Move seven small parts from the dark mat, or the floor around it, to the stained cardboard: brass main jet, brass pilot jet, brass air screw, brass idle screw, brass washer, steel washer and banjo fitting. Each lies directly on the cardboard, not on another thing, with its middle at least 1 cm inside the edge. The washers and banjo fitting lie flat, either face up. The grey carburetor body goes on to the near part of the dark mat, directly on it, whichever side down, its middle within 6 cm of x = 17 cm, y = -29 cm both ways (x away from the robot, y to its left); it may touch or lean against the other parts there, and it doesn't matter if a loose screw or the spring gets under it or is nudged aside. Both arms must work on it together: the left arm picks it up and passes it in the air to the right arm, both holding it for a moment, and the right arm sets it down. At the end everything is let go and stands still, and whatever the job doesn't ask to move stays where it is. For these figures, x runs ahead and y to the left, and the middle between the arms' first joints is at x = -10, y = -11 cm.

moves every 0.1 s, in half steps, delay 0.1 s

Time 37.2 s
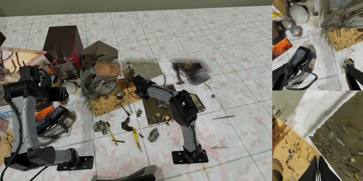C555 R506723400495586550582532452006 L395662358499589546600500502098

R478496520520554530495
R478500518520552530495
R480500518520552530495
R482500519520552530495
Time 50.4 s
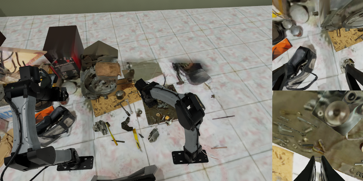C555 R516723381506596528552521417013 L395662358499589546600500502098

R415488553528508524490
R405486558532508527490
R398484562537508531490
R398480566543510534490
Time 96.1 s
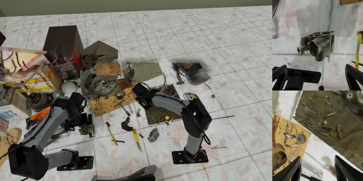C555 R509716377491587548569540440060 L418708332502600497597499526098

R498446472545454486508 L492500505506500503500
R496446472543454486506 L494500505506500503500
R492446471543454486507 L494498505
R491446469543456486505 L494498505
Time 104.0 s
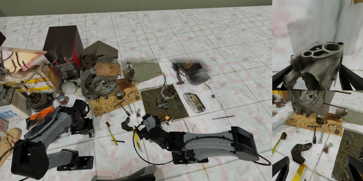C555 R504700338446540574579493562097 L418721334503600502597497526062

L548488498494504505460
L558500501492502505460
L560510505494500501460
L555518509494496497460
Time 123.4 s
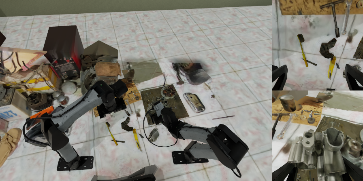C555 R524719365455549574584494555069 L463691347498599512593497538098

R496506504507484507490 L451494508513514513500
R494514503507488507490 L467494511509508509500
R490516501509490507490 L483494515507504507500
R492522499508492505490 L485498513505502506500
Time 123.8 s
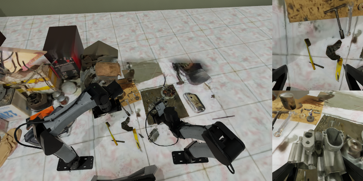C555 R524721366450547572580495559069 L458689347496599517595499531098

R498528496504496502490 L485498511505500506500
R498524498504496504490 L485498511505500506500
R501524494 L487498511506500504500
R503522490 L487498511504500504500
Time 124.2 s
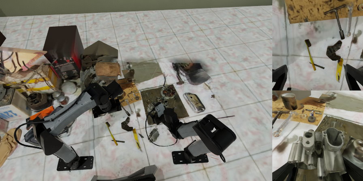C555 R523724368448543574580494560069 L458689347496598517595499530098

R505520486 L487500509504500504500
R505520484494498497490 L487500509504500504500
R505522484494498497524 L487498509504498504500
R507520487494498497524 L487498509504498504500
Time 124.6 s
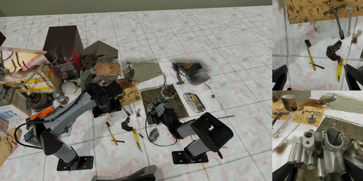C555 R523724368448542574580494560069 L458689347496598517595499530098

R507520487494498497522 L485498509504498504500
R505524484492498495500 L485498509504498504500
R505526484490498495500 L485498509504498504500
R506526482490498495500 L485498509504498504500
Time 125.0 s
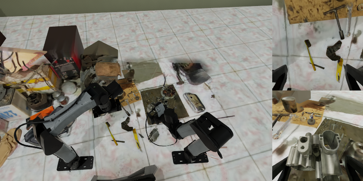C555 R523723368448541575580494559092 L458689347496598517595499530098

R508526483490498495500 L487498509504498504500
R510510479490498495500 L487500507
R512492475490498495500 L492500503
R517474469490498495500 L494500503
R519474467489498493500 L494498503
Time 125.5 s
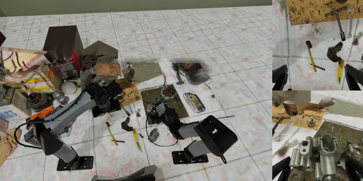C555 R524719367447539576580494559092 L457689348495598518595500531098

R523480460483498491500 L496498504
R526482454479498488500 L496498504
R521504460477496486500 L496498502
R523512460477496486500 L496498502
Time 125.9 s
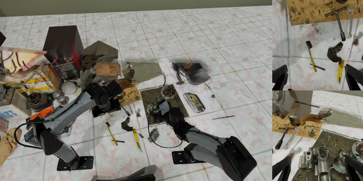C555 R526703364446533578581493559092 L457689348494598518595500531098

R523524460473496484500 L496498502
R522518458475498486500 L496498502
R517502463483496491500 L496498502
R513510471483496491500 L496498502
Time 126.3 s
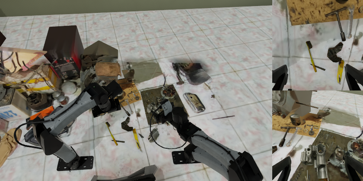C555 R529700361447537577581494558092 L457689348494598518595500531098

R512522473483498489500 L496498502
R508522475483496491500
R508512477487496493500
R508506479489496493500
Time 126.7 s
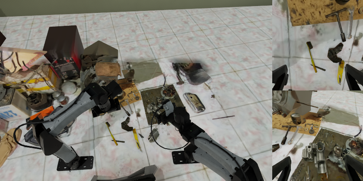C555 R531699358448540576581494559092 L456689348494598519595500531098

R506504478488496495500
R506506478488496495500
R506510480488496495500
R503514484488496495500
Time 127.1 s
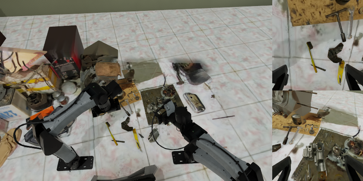C555 R532697357448540575581494559092 L456689348494598519595500531098

R501516486490496495500
R499516488490496495500
R499516488492496495500
R501516488490496495500
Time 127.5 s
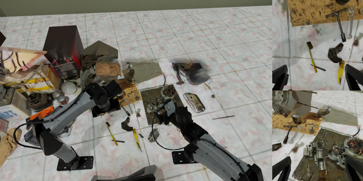C555 R532697357448541575581494559092 L456689348494598519595500531098

R501514490492496495500
R501514490492498495500
R499514490492496497500
R499512490492496497500
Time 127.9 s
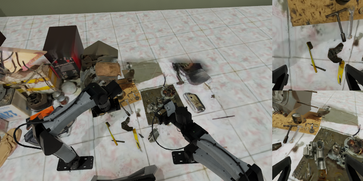C555 R532697357449542575581494559092 L456689348494598519595500531098

R501514490492498497500
R499512490492496497500
R499514490492496497500
R501514490492496495500
R499514490492496495500
R499512490492496497500
R499512490492496497500
R499512490492496497500
R499512490492496497500
R499512490492496497500
R499512490492496497500
R499512490492496497500
R499512490492496497500
R499512490492496497500
R499512490492496497500
R499510490494496497500
R499508492
R500506496
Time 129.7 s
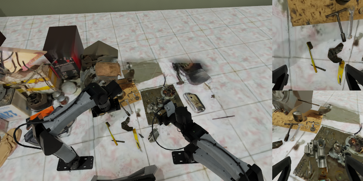C555 R532698356448544573580495560092 L456689348494598519595500531098

R500504498
hold
hold
hold
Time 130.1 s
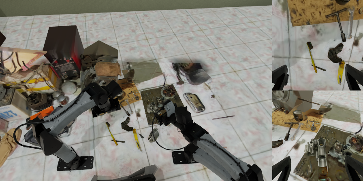C555 R532698355448545573580495560092 L456689348494598519595500531098

hold
hold
hold
hold
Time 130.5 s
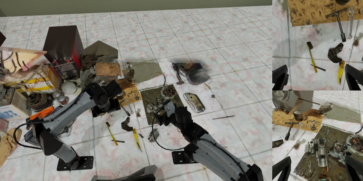C555 R532699355448545573579495561092 L456689348494598519595500531098

hold
hold
hold
hold
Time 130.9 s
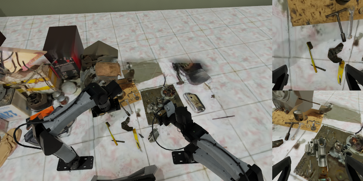C555 R532699355448545573579495561092 L456689348494598519595500531098

hold
hold
hold
hold
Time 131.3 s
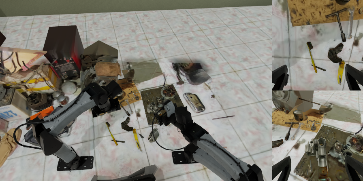C555 R532699355448545573579495561092 L456689348494598519595500531098

done
